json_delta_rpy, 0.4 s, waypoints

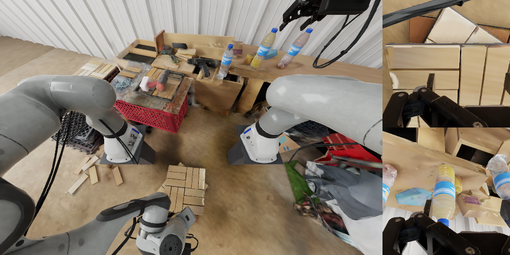R 348 -438 780, 46 1 -89, -1 100 0, 88. L -405 62 173, 7 0 -100, 10 99 0, 88. Camera -261 1 987, 48 0 -88, 0 -100 0

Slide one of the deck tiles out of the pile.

{"left": {"position": {"x": -37.0, "y": 6.6, "z": -60.7}, "rotation": {"roll": -0.4, "pitch": -2.0, "yaw": 0.0}}}
